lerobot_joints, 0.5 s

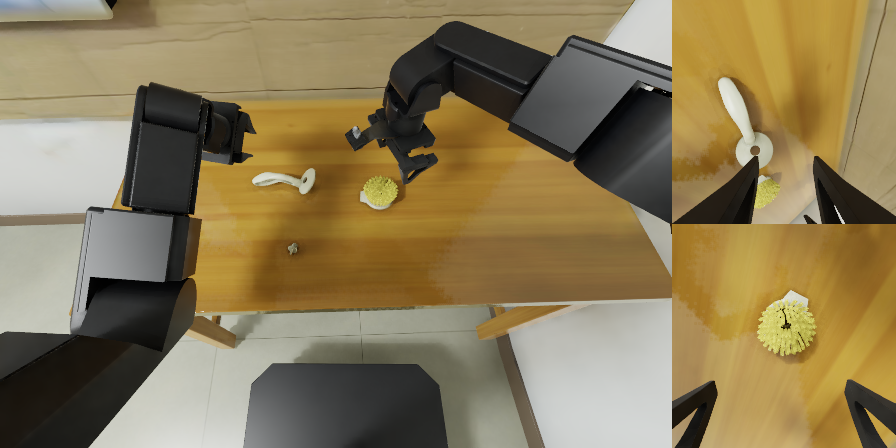R joints -65 15 73 -54 -42 74 66, 614 -87 131, 0 1 -100, 93 38 0, 98. L joints 32 -10 -7 86 75 80 -43, 650 204 140, 51 -32 -80, 80 -17 58, 42. Torso joints 40. Base. Camera 217 25 578, 49 1 -87, 1 -100 0
{"right_j1.pos": -64.6, "right_j2.pos": 15.0, "right_j3.pos": 73.0, "right_j4.pos": -54.4, "right_j5.pos": -41.6, "right_j6.pos": 73.7, "right_j7.pos": 65.6, "right_grip.pos": 98, "left_j1.pos": 31.6, "left_j2.pos": -9.8, "left_j3.pos": -6.7, "left_j4.pos": 86.3, "left_j5.pos": 74.6, "left_j6.pos": 80.2, "left_j7.pos": -43.1, "left_grip.pos": 42, "t1.pos": 40.0, "forward.pos": 0.0, "left.pos": 0.0, "turn_left.pos": 0.0}

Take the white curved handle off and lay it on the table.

{"done": true}
